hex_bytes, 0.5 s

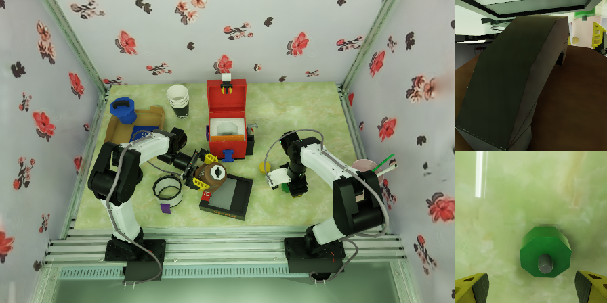R 226 923 378, 2 100 -6, -26 6 96, 64. L -59 833 376, 90 19 -38, 39 -3 92, 78. Camera 985, -1 87 49, 100 1 0

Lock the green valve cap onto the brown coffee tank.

8078028E07D87FA8055128008008008008008009C1
